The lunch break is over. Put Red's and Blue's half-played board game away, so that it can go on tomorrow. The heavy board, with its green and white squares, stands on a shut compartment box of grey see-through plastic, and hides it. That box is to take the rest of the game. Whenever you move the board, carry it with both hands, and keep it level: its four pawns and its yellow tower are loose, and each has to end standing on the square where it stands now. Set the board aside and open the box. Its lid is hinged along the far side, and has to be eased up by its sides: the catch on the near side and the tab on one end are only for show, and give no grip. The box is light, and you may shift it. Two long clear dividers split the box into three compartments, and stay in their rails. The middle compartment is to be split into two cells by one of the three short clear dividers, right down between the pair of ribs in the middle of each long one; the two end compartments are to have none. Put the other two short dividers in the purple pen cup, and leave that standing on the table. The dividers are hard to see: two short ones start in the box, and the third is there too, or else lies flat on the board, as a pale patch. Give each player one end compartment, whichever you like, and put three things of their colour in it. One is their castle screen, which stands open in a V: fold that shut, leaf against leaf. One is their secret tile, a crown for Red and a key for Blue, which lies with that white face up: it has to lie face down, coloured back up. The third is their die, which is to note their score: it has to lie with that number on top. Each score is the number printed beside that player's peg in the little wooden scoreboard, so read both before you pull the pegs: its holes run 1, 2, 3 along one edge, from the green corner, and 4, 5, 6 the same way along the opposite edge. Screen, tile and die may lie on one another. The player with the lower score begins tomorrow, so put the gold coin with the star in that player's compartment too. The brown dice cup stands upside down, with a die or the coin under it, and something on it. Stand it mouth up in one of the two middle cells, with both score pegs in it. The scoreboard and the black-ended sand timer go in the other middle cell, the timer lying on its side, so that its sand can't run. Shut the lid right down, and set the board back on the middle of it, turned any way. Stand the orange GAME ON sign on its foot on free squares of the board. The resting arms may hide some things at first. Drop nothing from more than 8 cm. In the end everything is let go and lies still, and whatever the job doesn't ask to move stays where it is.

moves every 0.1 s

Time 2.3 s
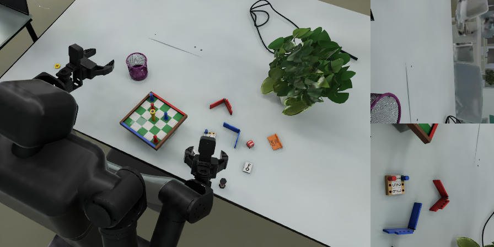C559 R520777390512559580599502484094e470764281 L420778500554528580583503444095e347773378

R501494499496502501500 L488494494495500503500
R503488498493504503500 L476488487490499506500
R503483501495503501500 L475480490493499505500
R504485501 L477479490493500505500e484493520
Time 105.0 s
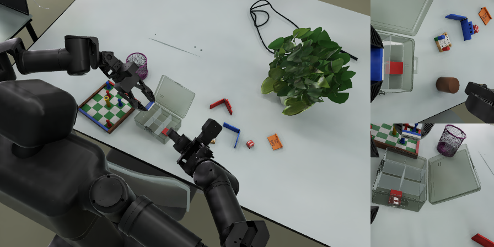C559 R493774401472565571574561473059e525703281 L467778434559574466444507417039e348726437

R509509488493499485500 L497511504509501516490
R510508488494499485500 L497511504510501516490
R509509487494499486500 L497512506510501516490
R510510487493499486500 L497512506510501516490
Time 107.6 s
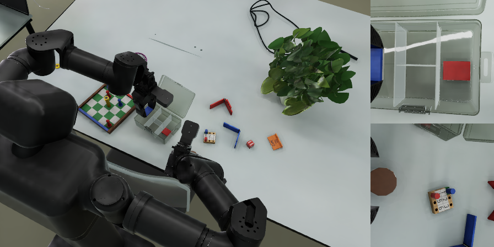C559 R506790389517586547594500466059e530702291 L462797439500600500440500420039e387710435

R501513505 L499516498
R502514507 L501516500
R501514506500501500500 L499518498
R501509503 L499511499
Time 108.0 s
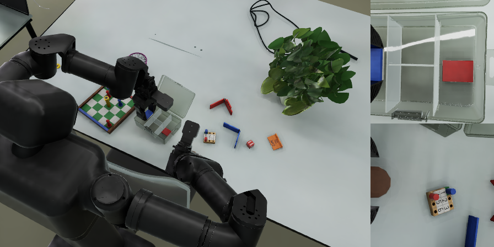C559 R506795391518586547594500465059e532703297 L462803439499600500440499420039e388713434

R500508501 L499508499
R500508501 L500508500
R500509501 L500509499
R500508501 L500509499e498511498
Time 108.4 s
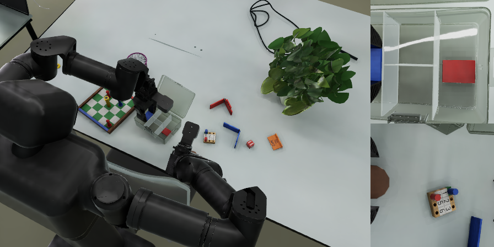C559 R507798392518586547593500464059e532703299 L462805440500600500440500420039e388715434

R500507501 L500508499e498511498
R500507501 L499508497
R500507501 L499507499
R500505500 L500505499
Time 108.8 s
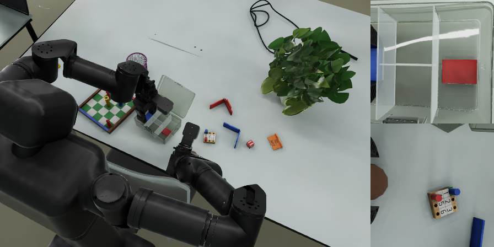C559 R507800393518586547593500464059e533704301 L462808439499600500440499420039e388718433

R500502499 L500503499
hold
hold
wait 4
R500500500500500500476 L501500500500500499514
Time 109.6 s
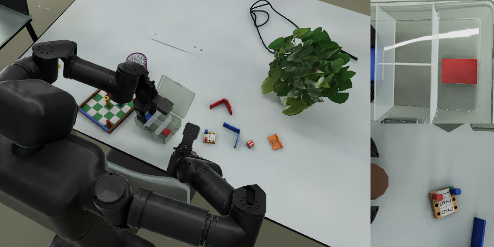C559 R507801393518586547593500464056e533704301 L462808439500600500440500420040e388719433

R499500500500500500476 L501500500500500499512
R499500500500500500481 L499500500500500500509
R500500500500500500492
R500500500500500500492
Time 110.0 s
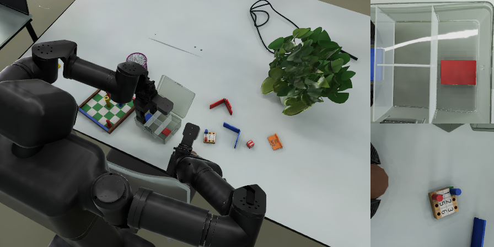C559 R507801393518586547593500464043e533704301 L462808439500600500440500420049e387718433

R500500500500500500492
hold
L499485500
L499470500
L502473501
R500482500 L502471501
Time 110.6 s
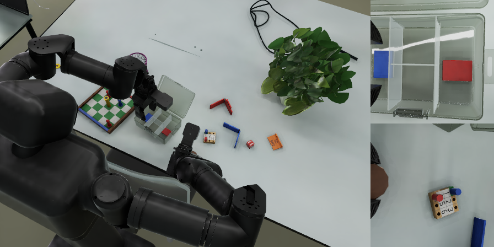C559 R507800392518587546593500464043e533703300 L462800439500600500440500420049e386714435

R500464500 L500465500
R490465513501499507490 L498468501503503492500
R479477520500497515490 L492479500505505484500
R478482522499496517490 L486485496505506482500
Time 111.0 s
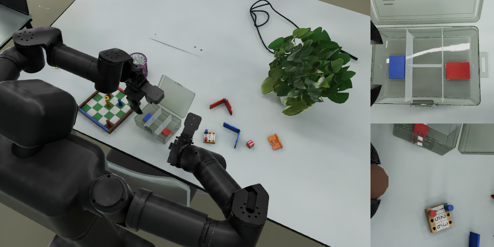C559 R500790395503589545593514467043e532701299 L460789440514599505438513423049e374711439

R480482522499497516490 L487486493505507482500
R480482522499497516490 L488486493504507483500
R478483521499497517490 L487486494504506483500
R479483522499497517490 L487486495505506482500
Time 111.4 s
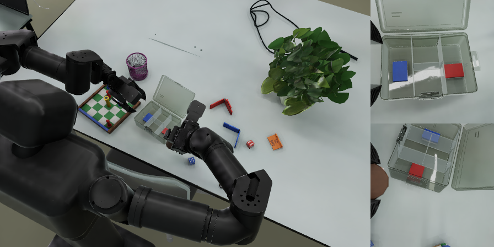C559 R489783403477588542588537470043e534698307 L455783439540591511437535431049e352715440

R479484521499497517490 L486487494505506482500
R479484521498497517490 L486487494504506483500
R478484520498497517490 L486486495504506483500
R478483521499497517490 L486486497505506482500
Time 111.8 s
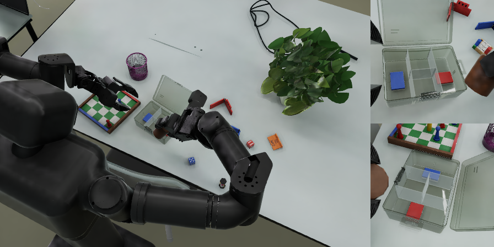C559 R479777411453579538576559473043e534696317 L450776438564576513444557440049e329717435

R478484521498497517490 L485488496505506483500
R478486520498497517490 L485489496505506483500
R478486520498497517490 L485489496504505483500
R477486519498497517490 L484490497504505484500
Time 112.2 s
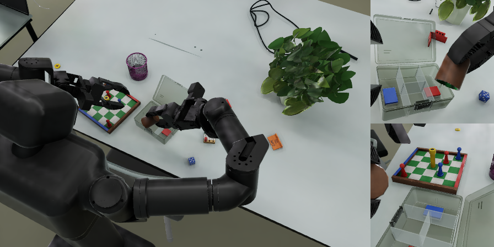C559 R469770418432565533560576474043e533696330 L445769437583555511457575450049e311716425

R477485520498497517490 L484490499505505484500
R477485519498497518490 L483491500505505484500
R477486520498497518490 L483491500504505484500
R477486520498497517490 L484491500504505484500
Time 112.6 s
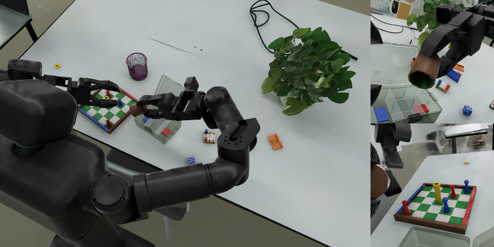C559 R458764426415545527539588474043e530699343 L440762435595531507474588460049e302713418

R477486520498497517490 L484491501505505484500
R477485519498497518490 L484491501505505484500
R476486519498497518490 L484491501505505484500
R478487519498498516490 L486491500504505485500
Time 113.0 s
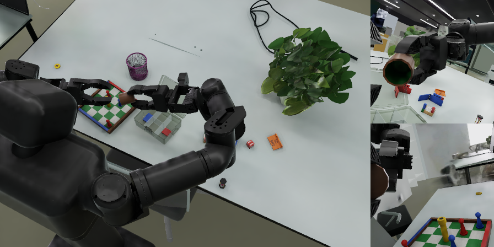C559 R448757433405523522516595473043e523706356 L434756435600506500494595469049e301714416

R481488517498498514490 L488493500503504487500
R485490513499498511490 L491495501503503490500
R493496508500499505490 L502499501501501495500
R499499503 L511501501
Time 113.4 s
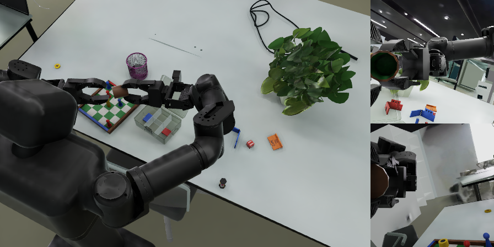C559 R444755437403511519505596471043e517710364 L432754435600494497505596472049e303716417

L512500499
R499498500 L509500500
R499498500e500494502 L508499500
Re499494502 L508498500
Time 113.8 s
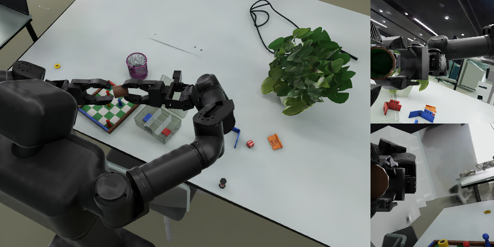C559 R444754437403511520505596471043e517709364 L436755434600494497505596471049e305717419

L507498500
L507497500e502506500
L507497500e502506500
L505499499
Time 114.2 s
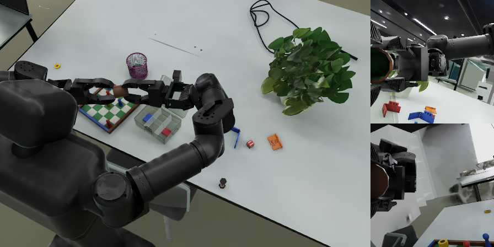C559 R444754437403511519505596472043e517709364 L438754435600494497505596472049e305719419

L502500499
hold
hold
hold
L501499500500500500484
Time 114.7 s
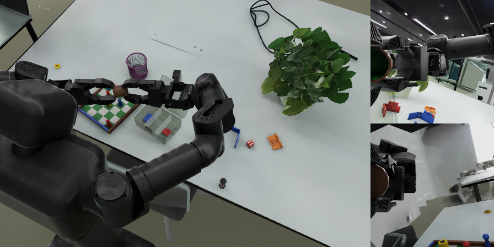C559 R444754437403511519505596472043e517709364 L439754434600494497505596472048e306719419

L501499500500500500484
L501500500500500500488
L500500500500500500492
L500500500500500500492
L500500500500500500492
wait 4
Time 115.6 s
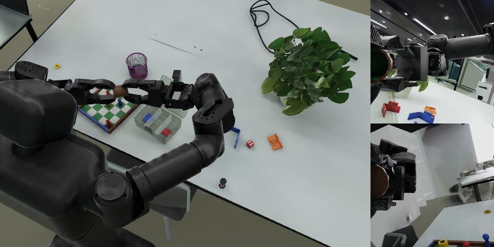C559 R444754437403511519505596472043e517709364 L439754434600494497505596472043e306719419

R500500500500500500514
R500500500500500500511
R500500500500500500509
hold
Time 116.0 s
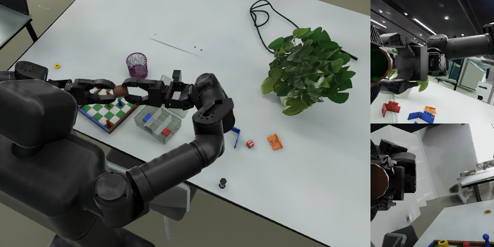C559 R444754437403511519505596472052e517709364 L439754434600494497505596472043e305719419

hold
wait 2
R512499498 L493500501
R525498496 L485501502
R534503495498503495500 L493505503498499505490
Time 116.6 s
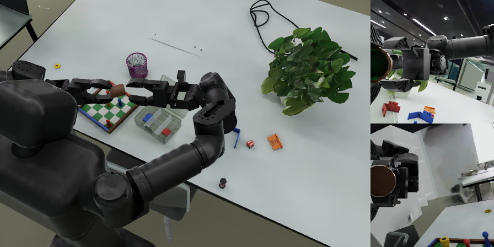C559 R449754436403512519506596471053e518708363 L436755435600496497503596471043e304718418

R535509494496505490500 L506509503495498510490
R531510492496504489500 L512505500495498509490
R531510492496504489500 L512504500496498509490
R533512492495504488500e509477488 L513505500495498510490
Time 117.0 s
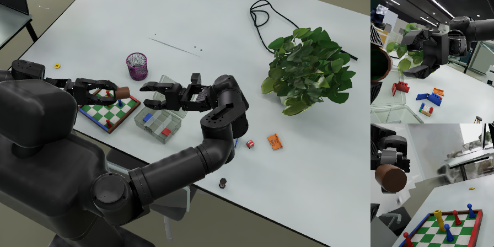C559 R462758433407528524518592465053e523702357 L440759435599511501490592463042e304717418

R531511492496504489500e507478490 L513502500495499509490
R531511492496504489500 L513503500495499509490
R534512491495505488500 L513504501495498510490
R532510492496504489500 L513503500496498509490
